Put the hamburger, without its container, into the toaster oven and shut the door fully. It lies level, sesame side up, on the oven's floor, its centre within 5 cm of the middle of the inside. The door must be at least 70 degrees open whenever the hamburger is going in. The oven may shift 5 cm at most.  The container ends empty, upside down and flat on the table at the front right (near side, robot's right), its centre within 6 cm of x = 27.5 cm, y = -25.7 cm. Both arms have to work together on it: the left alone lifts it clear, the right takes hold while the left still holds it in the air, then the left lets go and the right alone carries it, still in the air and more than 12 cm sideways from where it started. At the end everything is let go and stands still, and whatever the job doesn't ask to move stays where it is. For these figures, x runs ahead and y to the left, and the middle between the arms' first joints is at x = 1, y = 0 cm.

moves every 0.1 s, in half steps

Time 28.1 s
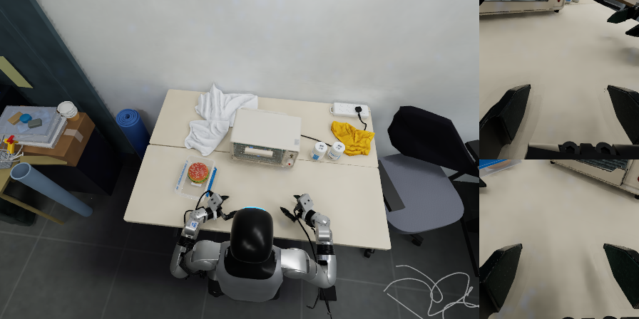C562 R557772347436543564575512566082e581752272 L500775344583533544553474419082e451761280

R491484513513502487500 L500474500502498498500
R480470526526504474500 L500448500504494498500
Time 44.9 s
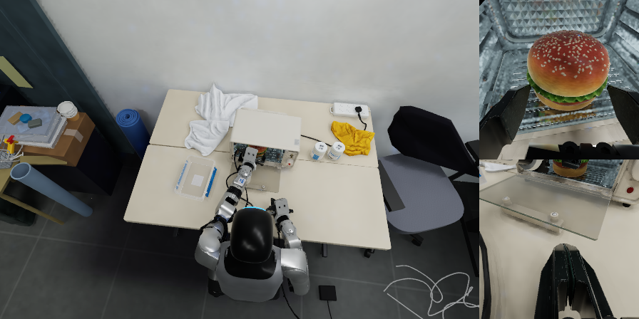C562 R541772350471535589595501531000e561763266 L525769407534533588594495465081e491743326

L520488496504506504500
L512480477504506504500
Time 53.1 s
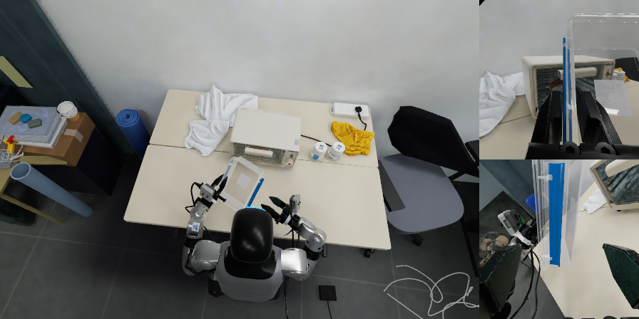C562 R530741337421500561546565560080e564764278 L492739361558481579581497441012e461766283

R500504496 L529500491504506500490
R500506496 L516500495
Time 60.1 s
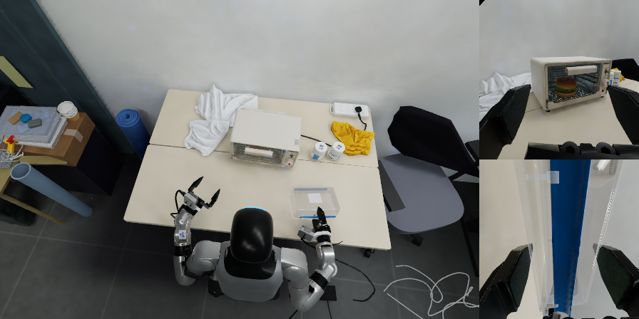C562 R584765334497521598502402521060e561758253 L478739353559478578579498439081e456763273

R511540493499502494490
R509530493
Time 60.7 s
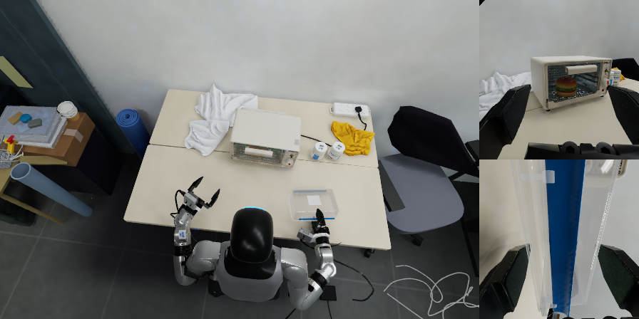C562 R585769333497520598501402520071e561759254 L477740353559479578579498439081e456763273

R507504493496502498517
R507502493
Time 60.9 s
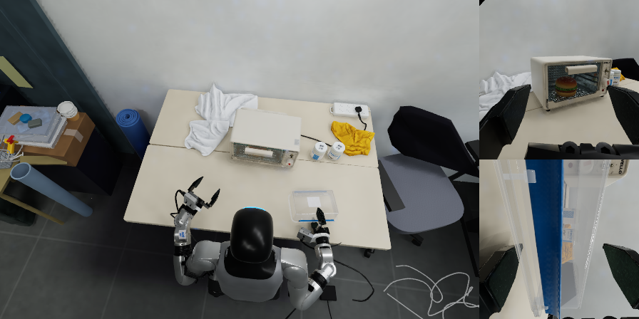C562 R585770333497521598501402521081e561759254 L477740353559479578579498439081e456763273

R507502493
R508498495
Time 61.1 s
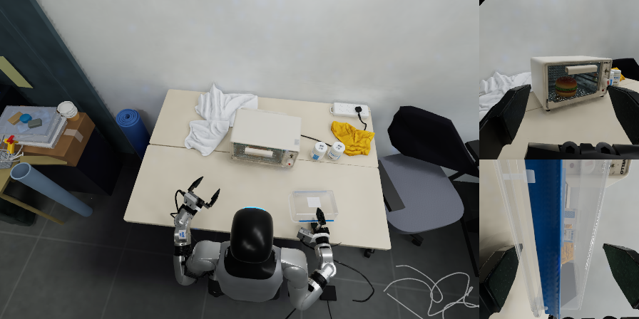C562 R585770333497521598501402521081e561759254 L477740353559479578579498439081e456763273

R508498495
R506500499486502497500
R507500505472502497500
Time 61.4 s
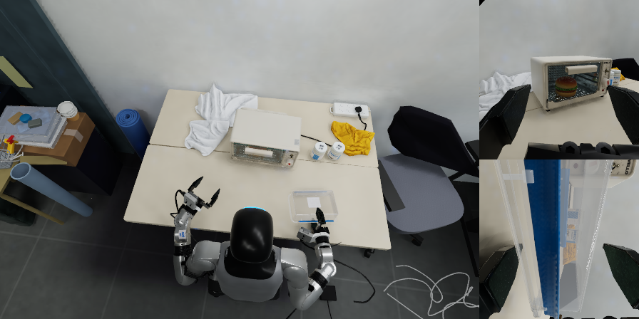C562 R585771334497527596500404527081e561759254 L477740353559479578579498439081e456763273

R507500509460502498500
R507504511454504500500
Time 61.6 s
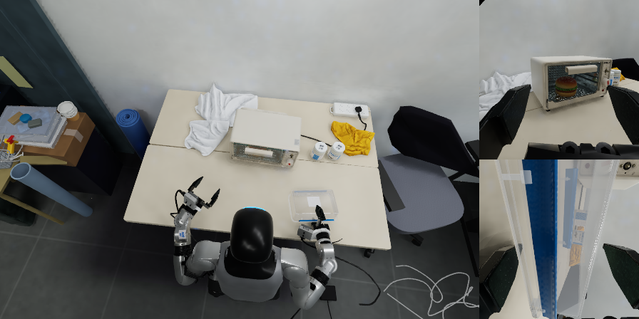C562 R585771335497539592499408539081e564758255 L477740353559479578579498439081e456763273

R506506501458504500500
R505506490462504499500
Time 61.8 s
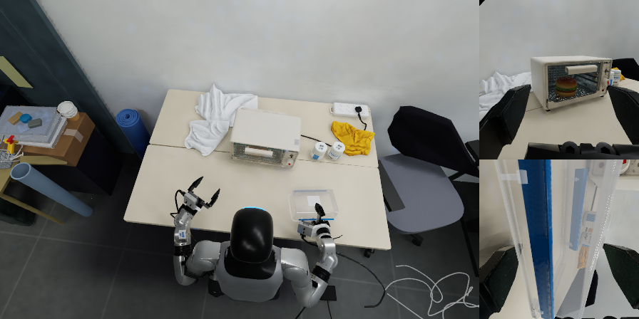C562 R585772336497550586499414550081e567758256 L477740353559479578579498439081e456763273

R506506479468504499500
R506504479470502501500
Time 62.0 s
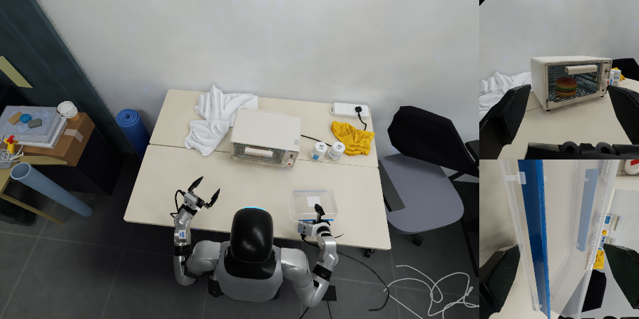C562 R584772334497559581499419559081e569757256 L477740353559479578579498439081e456763273

R508504473480502500500e519480484
R509502467488502499500
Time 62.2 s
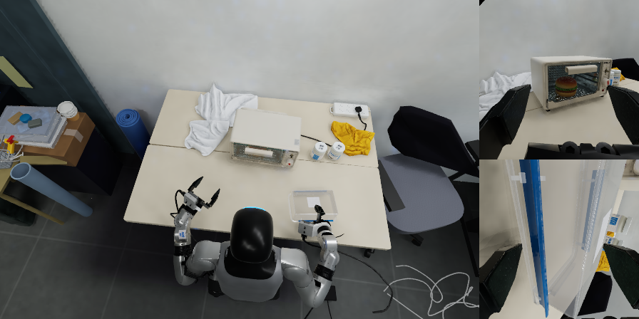C562 R584773332497563577500423563081e570755256 L477740353559479578579498439081e456763273

R508492457498504498500
R510478457506504497500
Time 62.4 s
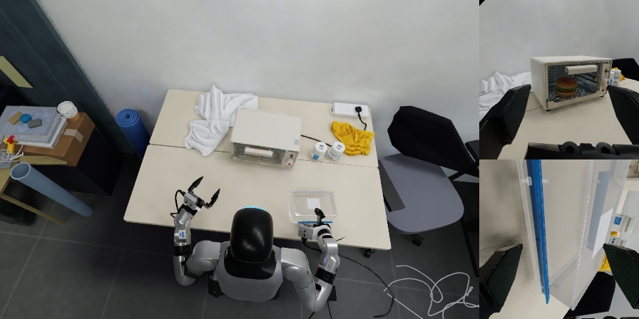C562 R584773330497564577500423564081e570754253 L477740353559479578579498439081e456763273

R511454461516504499500
R511438469522502498500
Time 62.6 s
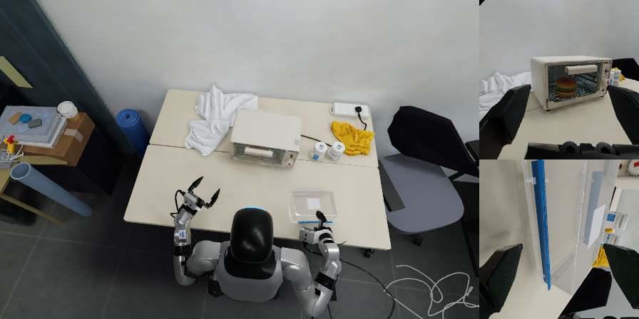C562 R584769326497560580501420560081e568752249 L477740353559479578579498439081e456763273

R510440477520502498500
R510454481514502497500
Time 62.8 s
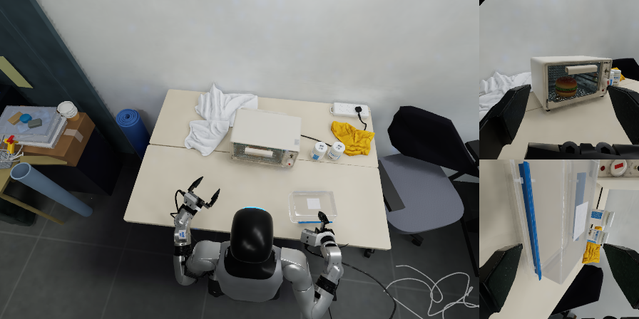C562 R584764325496555583500417555081e567751247 L477740353559479578579498439081e456763273

R511474487508504497500
R511488491
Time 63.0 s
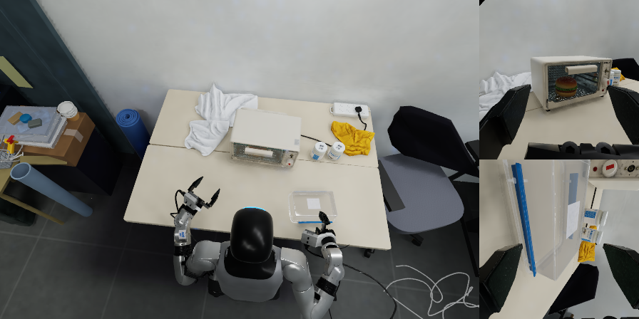C562 R584762324497553585500415553081e567750246 L477740353559479578579498439081e456763273

R511496493
R511498493
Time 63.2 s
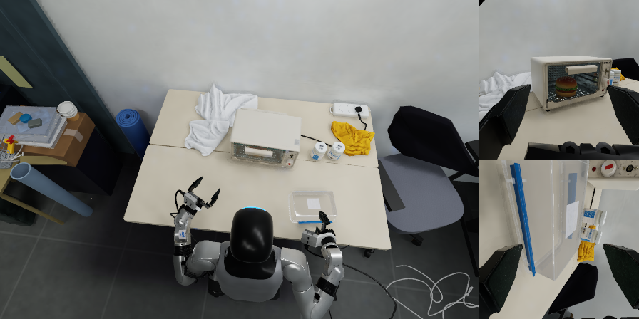C562 R584762324497552585500415552081e567750246 L477740353559479578579498439081e456763273

R511498491
R511498491
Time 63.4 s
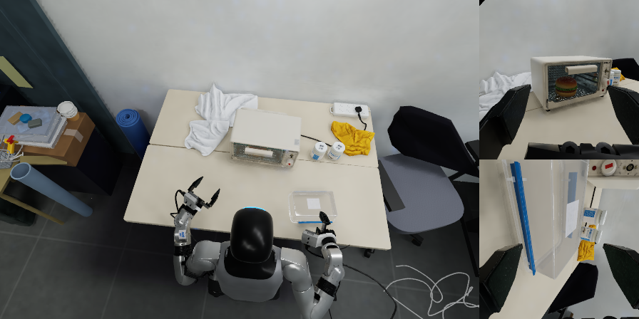C562 R585761324497552585500415553081e567750246 L477740353559479578579498439081e456763273

R509498493
R508500495
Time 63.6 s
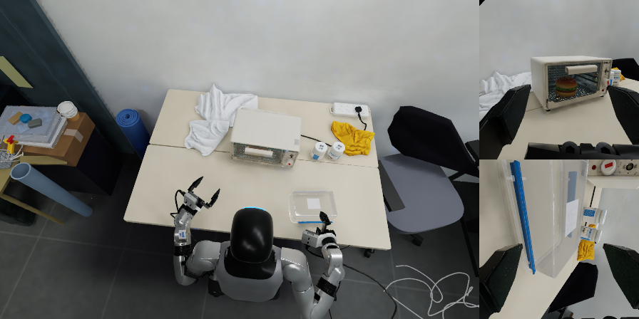C562 R585761324497552585500415552081e567750246 L477740353559479578579498439081e456763273

R508500495
R508500495
R508500495
R508500495
R508500495
R506500495
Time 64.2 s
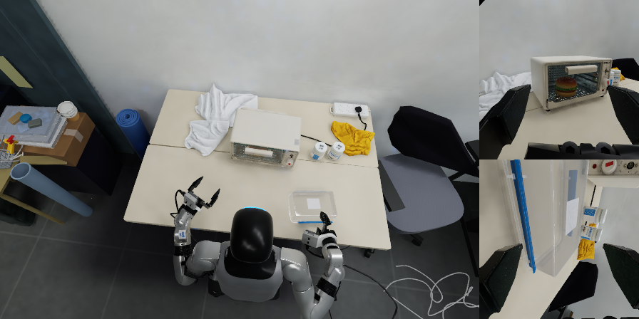C562 R585761323498553585500415553081e567750246 L477740353559479578579498439081e456763273

R504500498
hold
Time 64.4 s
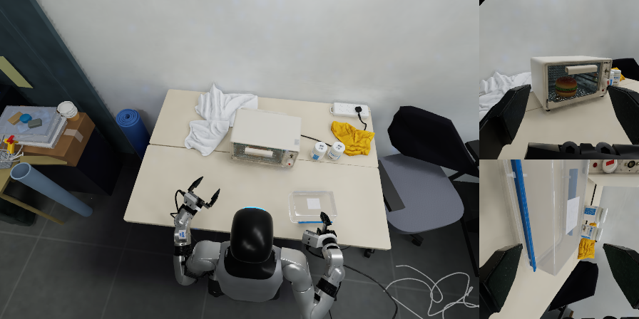C562 R585761323498553585500415553081e567750246 L477740353559479578579498439081e456763273

hold
hold
